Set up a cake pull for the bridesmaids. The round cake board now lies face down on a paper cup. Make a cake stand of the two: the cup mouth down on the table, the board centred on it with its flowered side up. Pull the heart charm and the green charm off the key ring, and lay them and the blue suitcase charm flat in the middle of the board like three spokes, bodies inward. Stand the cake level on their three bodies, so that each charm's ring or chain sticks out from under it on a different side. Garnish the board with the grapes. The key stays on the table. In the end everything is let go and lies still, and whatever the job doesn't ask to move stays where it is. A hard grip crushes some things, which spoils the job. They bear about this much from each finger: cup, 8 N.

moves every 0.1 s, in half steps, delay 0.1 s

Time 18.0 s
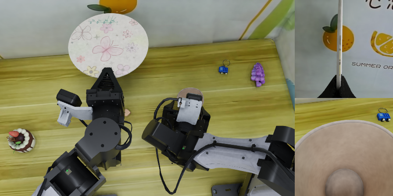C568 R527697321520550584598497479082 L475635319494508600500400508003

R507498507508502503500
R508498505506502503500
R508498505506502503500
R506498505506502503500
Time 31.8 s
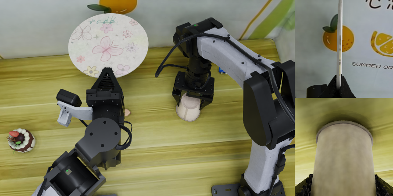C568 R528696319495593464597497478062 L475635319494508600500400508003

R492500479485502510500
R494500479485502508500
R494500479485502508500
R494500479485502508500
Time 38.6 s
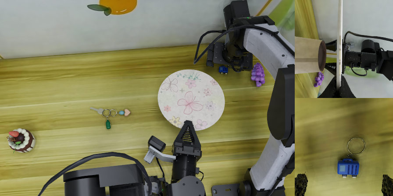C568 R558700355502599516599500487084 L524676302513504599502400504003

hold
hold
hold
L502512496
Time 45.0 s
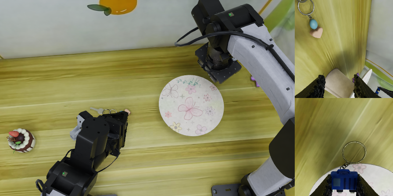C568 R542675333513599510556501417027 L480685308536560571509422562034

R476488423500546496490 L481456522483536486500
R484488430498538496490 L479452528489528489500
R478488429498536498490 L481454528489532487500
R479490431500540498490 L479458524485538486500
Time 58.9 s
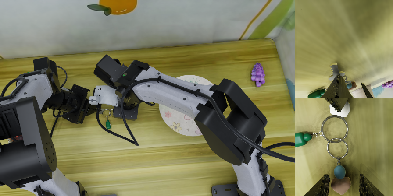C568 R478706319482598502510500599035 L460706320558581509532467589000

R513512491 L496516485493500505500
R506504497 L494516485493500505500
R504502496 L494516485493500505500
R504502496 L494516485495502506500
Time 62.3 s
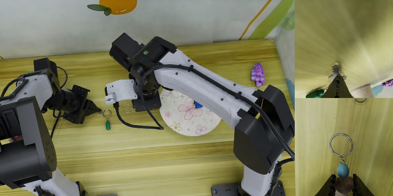C568 R493682316487599494473502596021 L461706320559581509532467589000

R582414485499442506490 L491516487495502508500
R593434482501442506490 L491516487495502508500
R574450484501454508490 L493516487493502507500
R573470478501456506490 L493516487493502507500
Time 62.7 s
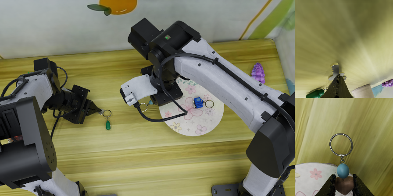C568 R503676316488599491454503589021 L461706320559581509532467589000

R564480481499458506490 L491516487495502508500
R564486483499460506490 L491516487495500508500
R543478491501470508490 L491516487493500507500
R535478490503472508490 L491516487493502507500
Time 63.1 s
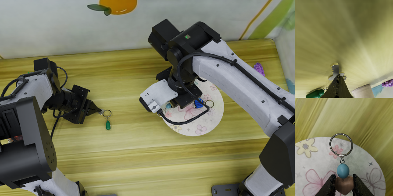C568 R513677314491599487440505580021 L461706320559581509532467589000

R531478489503474508490 L491516487495502508500
R531480489503478508490 L491516487495502508500
R529478495503482508490 L491516487495502508500
R523478496503482508490 L491516487493502507500
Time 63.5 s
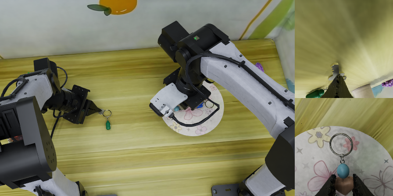C568 R518678312492599486432505573021 L461706320559581509532467589000

R520478498505484509490 L493516487493502507500
R521478496505486509490 L491516487493502507500
R521478496505486509490 L491516487493502507500
R516476500505488509490 L491516487495500508500
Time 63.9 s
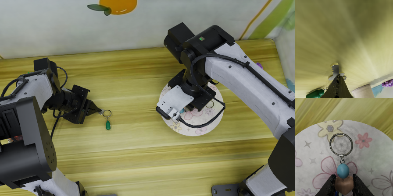C568 R521679311493598484428506569021 L461706320559581509532467589000

R510476503505490509490 L491516487493502507500
R506476503505494509490 L491516487493502507500
R504476502505496509490 L491516487495502508500
R504476502505496507490 L491516487493502507500
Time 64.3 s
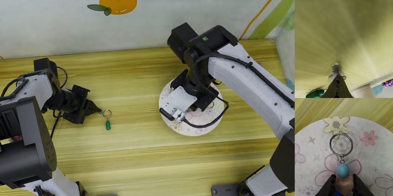C568 R522679311493598484425505566021 L461706320559581509532467589000

R504474502505498509490 L491516487493502507500
R502474502505498509490 L493516487493502507500
R502476502505498507490 L491516487493502507500
R500482500504498504490 L491516487493502507500
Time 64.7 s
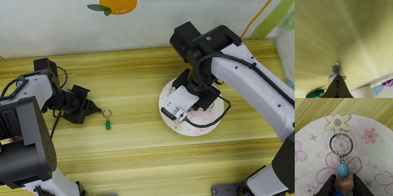C568 R523678312491599485425503566021 L461706320559581509532467589000

R498490500 L491516487493500507500
R498492500 L491516487493502507500
R500494500 L491516487495502508500
R500494500 L491516487495502508500
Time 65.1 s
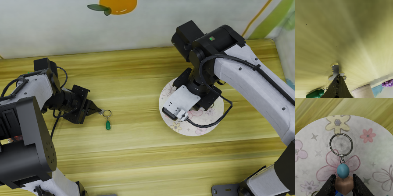C568 R523677312489599487424501565021 L461706320559581509532467589000

L491516487493502507500
L491516487493502507500
L491516487493502507500
L491516487493502507500
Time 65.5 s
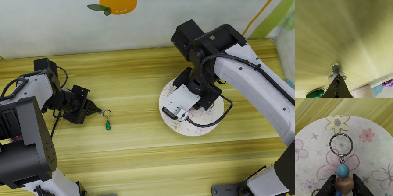C568 R523676312490599486424501565021 L461706320559581509532467589000

L493516487493502507500
L491516487493502507500
R502512500 L491516487493502507500
R502520500 L491516487495500508500
R504528498 L491516487493502507500
R504528498 L491516487493502507500
R502530500 L491516487495502508500
R499528506 L491516487493502507500
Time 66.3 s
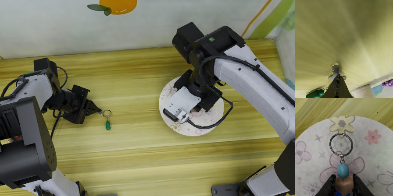C568 R524678311491598485424503565021 L461706320559581509532467589000

R497526506 L491516487493502507500
R497526506 L491516487493502507500
R497528506 L491516487493502507500
R498526504 L491516487493502507500
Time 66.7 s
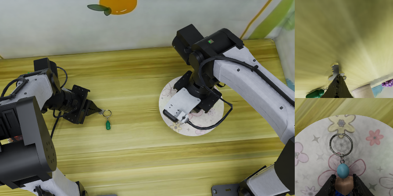C568 R524680311491598485425503566021 L461706320559581509532467589000

R498522504 L491516487495502508500
R497516506 L493516487493502507500
R498516504 L491516487493502507500
R498514504 L491516487493502507500
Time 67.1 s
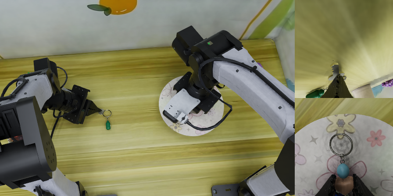C568 R524681311490598485425502566021 L461706320559581509532467589000

R498514502 L491516487493500507500
R498512502 L491516487493502507500
R498506502 L491516487495502508500
L491516487495502508500
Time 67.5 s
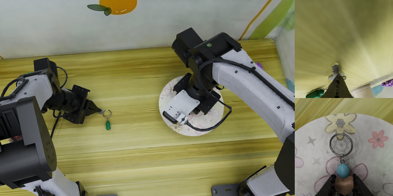C568 R524683311490598486425502566021 L461706320559581509532467589000

L491516487493502507500
L491516487493502507500
L493516487493502507500
L491516487493502507500
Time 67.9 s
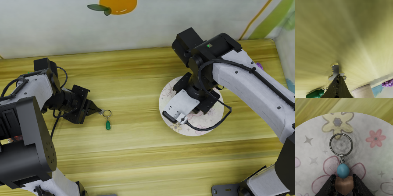C568 R523683312490599487425501566021 L461706320559581509532467589000

L491516487493502507500
R500500498498500500514 L491516487493500507500
R502500498500500500508 L491516487493502507500
L491516487495502508500
L491516487495502508500
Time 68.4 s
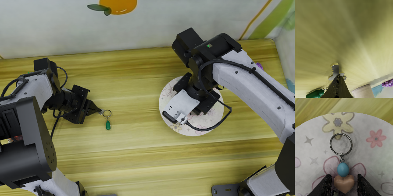C568 R523683311490599487425501566029 L461706320559581509532467589000

L493516487493502507500
L491516487493502507500
L491516487493502507500
L491516487493500507500
L491516487493502507500
R500486500 L491516487495502508500
R500472502 L491516487495502508500
R488458501500510502500 L491516487493502507500
R476442499502522504500 L493516487493502507500
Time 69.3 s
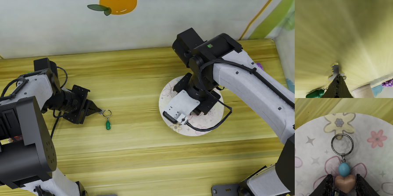C568 R523682311489599487425501566028 L461706320559581509532467589000

R464454496501536508500 L493516487493502507500
R457468489499548508500 L491516487493502507500
R451482487497554510500 L491516487493500507500
R444490494499558512500 L491516487493500507500
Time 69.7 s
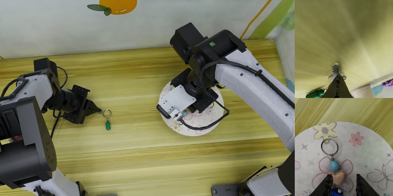C568 R519677311484598490435497576028 L461706320559581509532467589000

R441494502502560514500 L491516487495502508500
R439498503502562514500 L491516487495502508500
R439502505504562515500 L491516487495502508500
R439506509504562515500 L491516487493502507500
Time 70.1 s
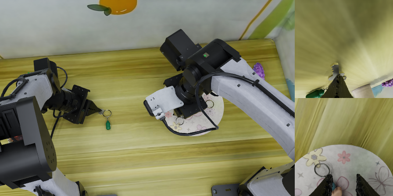C568 R511676309477597496459494591028 L461706320559581509532467589000

R442510512506562515500 L491516487493502507500
R442512514508564515500 L491516487493502507500
R443512520510564515500 L491516487493502507500
R443512524512566515500 L491516487493502507500
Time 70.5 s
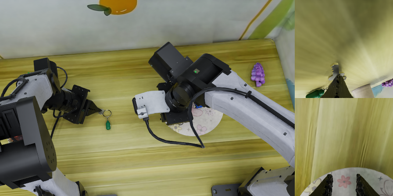C568 R505679307473596500480494598028 L461706320559581509532467589000

R443512528512566517500 L491516487493502507500
R443512528514566518500 L491516487493502507500
R442510530514566518500 L491516487493502507500
R442508530516566518500 L491516487493502507500
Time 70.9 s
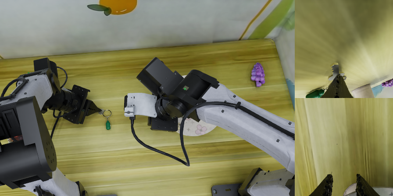C568 R499683306471595509506493600028 L461706320559581509532467589000

R442510532516568518500 L491516487493502507500
R442514532516568518500 L491516487493502507500
R442520532514568518500 L491516487493502507500
R442526532514568516500 L491516487493502507500
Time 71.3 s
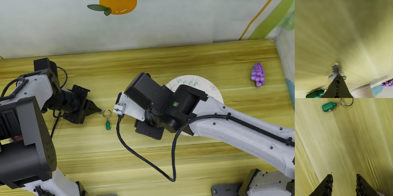C568 R492685306469593520532491594028 L461706320559581509532467589000

R444530530512568515500 L491516487495502508500
R444526530514568516500 L491516487495502508500
R446524530514568518500 L491516487493502507500
R444520532516568518500 L493516487493502507500
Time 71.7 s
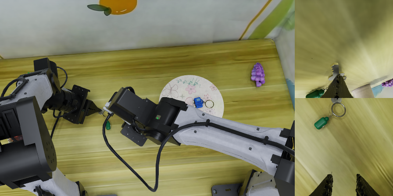C568 R486691305474592530559491580028 L461706320559581509532467589000

R440514534516568520500 L493516487493502507500
R434508533518568522500 L491516487493502507500
R430502535519568524500 L491516487495500508500
R430504533520568522500 L491516487495500508500
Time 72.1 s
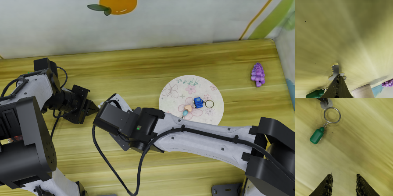C568 R482695305480591537576491564028 L461706320559581509532467589000

R446498530518552518500 L491516487493502507500
R457500527518550516500 L491516487495502508500
R465502524517546514500 L491516487495502508500
R463506522517544512500 L491516487493502507500
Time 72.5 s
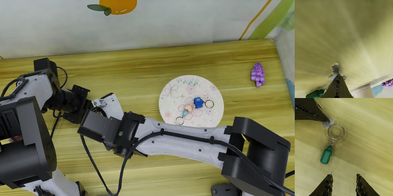C568 R475697306482588544589495545028 L461706320559581509532467589000

R474506519515534508500 L491516487493502507500
R480506520513530506500 L491516487493502507500
R482504520514530504500 L491516487493502507500
R476506519514530504500 L491516487493502507500
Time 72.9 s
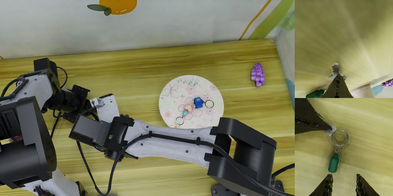C568 R472698306485587547595499532028 L461706320559581509532467589000

R476508515514530504500 L491516487493502507500
R478510514514530504500 L491516487493502507500
R484506514514524502500 L491516487493502507500
R490504515514518500500 L491516487493502507500
